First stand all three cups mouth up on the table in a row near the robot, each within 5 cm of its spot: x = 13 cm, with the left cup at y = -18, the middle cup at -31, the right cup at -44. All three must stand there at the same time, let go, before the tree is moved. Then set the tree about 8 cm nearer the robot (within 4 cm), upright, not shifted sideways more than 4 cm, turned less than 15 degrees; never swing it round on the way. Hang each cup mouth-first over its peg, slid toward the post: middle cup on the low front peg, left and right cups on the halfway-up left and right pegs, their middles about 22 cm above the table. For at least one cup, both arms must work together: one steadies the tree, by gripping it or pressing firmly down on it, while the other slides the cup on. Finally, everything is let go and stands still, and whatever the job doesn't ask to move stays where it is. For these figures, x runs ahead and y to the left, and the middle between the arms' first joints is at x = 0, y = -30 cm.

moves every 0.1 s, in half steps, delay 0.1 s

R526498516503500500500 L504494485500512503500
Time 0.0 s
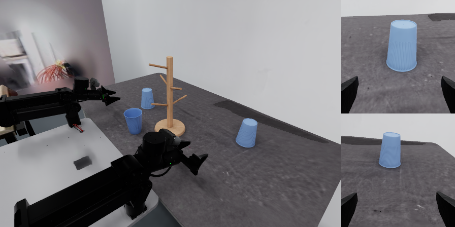C531 R521602370584518551553489416088 L423605484586523545547497412088

R550498534 L507486470499522507500
R558484540509498495500 L509480461499528507500
R559476542515498489500 L510484448501530508500
R562480544513498490500 L510488435501530508500
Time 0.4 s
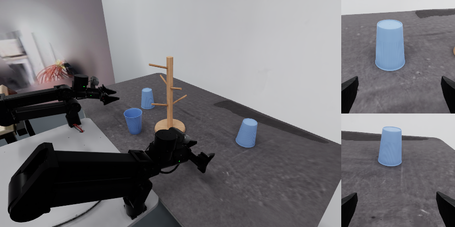C531 R529605376583521551554490416088 L424603479590527534536497407088

R561480543512498489500 L510490435501528508500
R559484542512498489500 L509494437501524508500
R558496540511498493500 L511496431501524508500
R556502542509498495500 L511496428501524506500
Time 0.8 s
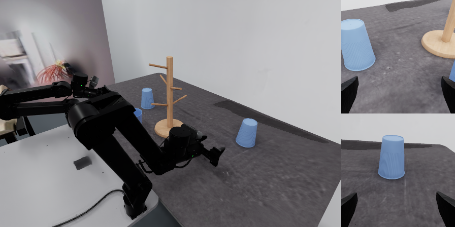C531 R540606384583517553555492417088 L427601466594532515516500401088

R555510541509498495500 L515500432501524506500
R555516541508500496500 L518502432499524504500
R553516539508500496500 L521500431499524502500
R553520539508498496500 L526504438500524500500
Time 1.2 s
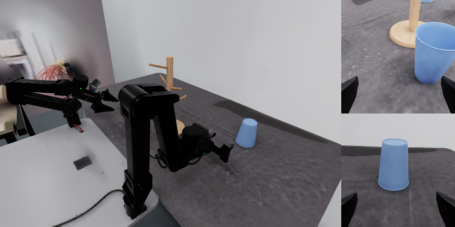C531 R550608391583513554555494417088 L429603453593537499499501400088

R552526538507498498500 L531510448500524500500
R547526534506498499500 L528512453498524499500
R529516522 L518504466497518497500
R523516516504500501500 L510496482498510496500
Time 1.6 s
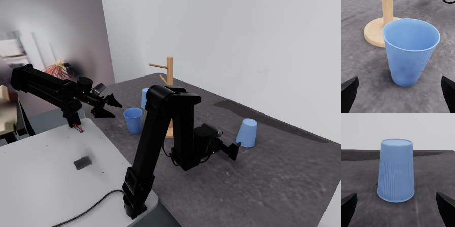C531 R560613399583510556556497417088 L434606442590540484483499401088

R526518516 L504494493
R524520515504500501500 L500498497
R518518513
R515512510
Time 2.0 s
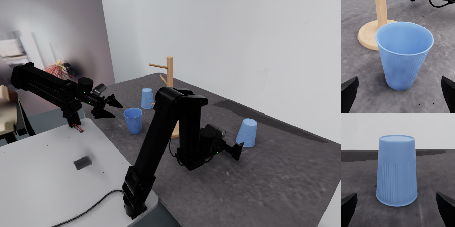C531 R565616402582509556556499417088 L435606441591538482481499402088

R514512509
R512514507502498501500
R509516508
R510514506
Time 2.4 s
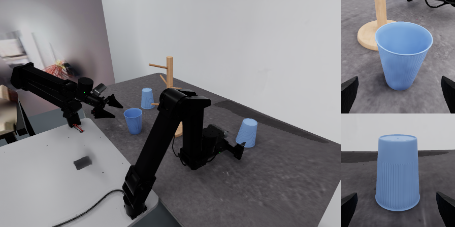C531 R567617404582508556557499418088 L435606440590538481480499402088

R509512505
R506510502
R503512500
R501510498
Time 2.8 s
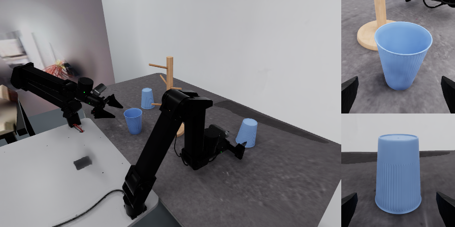C531 R569617405582507557557499418088 L435606440590538481480499402088

R500510497
R500510497
R500512497
R500512497
R500512497
R500510497
R500512497
R500508497
R498508499
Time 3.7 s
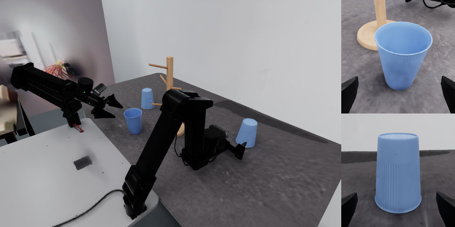C531 R569618405582508557557499418088 L435606440590538481480499402088

R500506500
R501506498
R498506499
R498506499
R500506497
R500506500
R500508500
R500508497
R519508511 L528510492
R539506525 L556520486
R547510528 L565516484
R550520531 L570508485499498492500
R554528535 L572508485499498492500
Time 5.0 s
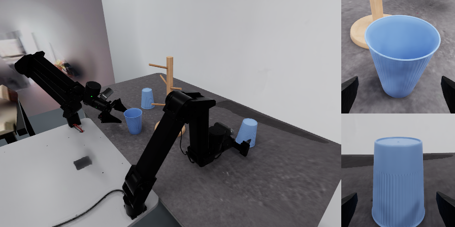C531 R576617410582506557557499418088 L444612438589542481479499402088

R536526522 L552500491499498492500
R530522517 L543496492498498493500
R533518520 L543504492
R526516516 L534502494
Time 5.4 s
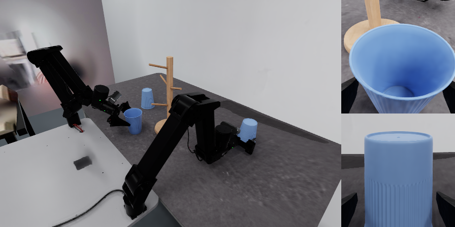C531 R584620415582507557557499418088 L453615436590540481480499402088

R515516507 L521498497
R506512502 L511496499
R503510500 L506500499
R503510500500500503477 L504500501498498499476
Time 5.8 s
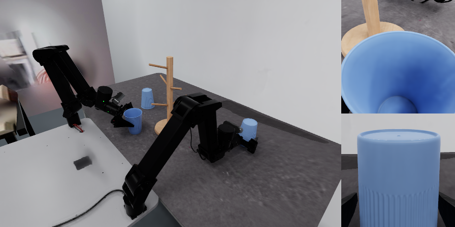C531 R586621417582507557557499418088 L457615435590539481480499402088

R501510498502500501477 L503500503500498500476
R501510498499500502488 L502500501500500500487
R501510498499500502491 L502500501500500500489
R501510498499500502491 L502500501500498500489
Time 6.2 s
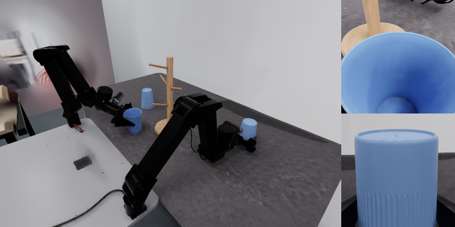C531 R587621417582507557557500418075 L457615435590539481480499402075

R501510498499500502491 L501500498500500500489
R501510498
R501510498
R501498498 L502488501
R500486497 L502476501
R497454495 L496458486
R492426494 L490450471
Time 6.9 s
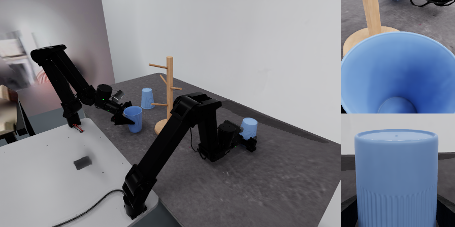C531 R587620417582508557557500418075 L457613435591538481480499402075

R494446495 L494470479
R497486497 L497496497499496504490
R498514499 L499506504
R498506499
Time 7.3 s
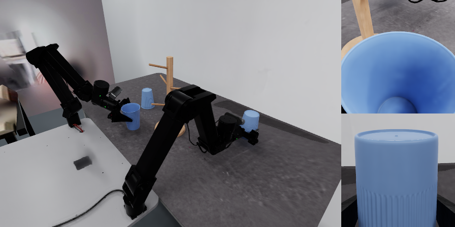C531 R586610416582507557557500418075 L456606431590538480479500402075

hold
hold
hold
hold
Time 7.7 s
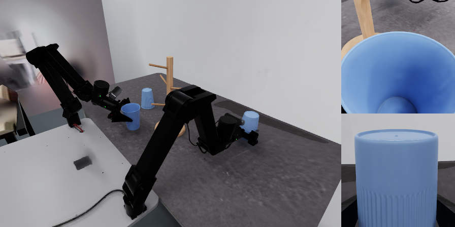C531 R586611416582508557557500418075 L456606432590539481479500402075

hold
R491490498501502514490 L493496471499512502490
R481482497503502531490 L482496441497522503490
R484486500504502527490 L484496447499520502490
R481500497503502528490 L485520456499518502490
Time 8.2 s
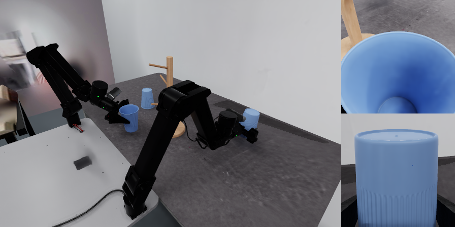C531 R584607416581515557556506418075 L454606425588539474472499404075

R474502497502504533490 L486542454497520503490
R476492498503502528490 L485542456496520502490
R471492497503504534490 L492528475497512497490
R464492493502504541490 L498522490498504496490
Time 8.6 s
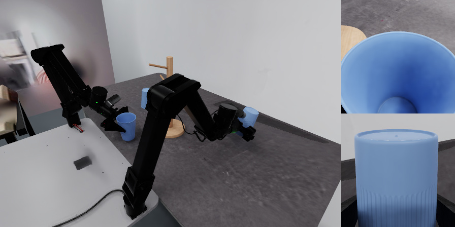C531 R579606415578529556553517417075 L452613418584541464462497407075

R453482494504504542490 L497520497
R447486495504504545490 L498514499
R443492494504504545490 L498508499
R440492494504504545490 L496508502
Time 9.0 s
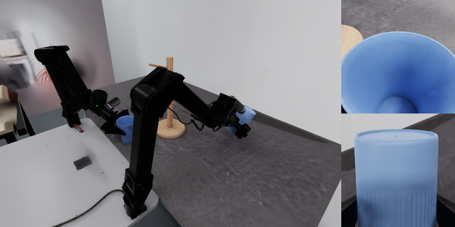C531 R570602414569547555544532416075 L452615417584539463461497408075

R435490493504504545490 L495508503500502503514
R433488493504504545490 L496508502500502503514
R430490491504504545490 L477496509500502503509
R428490489504504545490 L457484517
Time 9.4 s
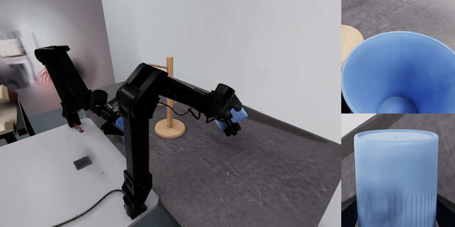C531 R558600412555563555532545416075 L452615417584539463461496408087

R434490492502502541490 L444478524
R441492493502502535490 L437478526503500505500
R448492493501502530490 L437482526504500508500
R448492493503504528490 L452500546503498505500
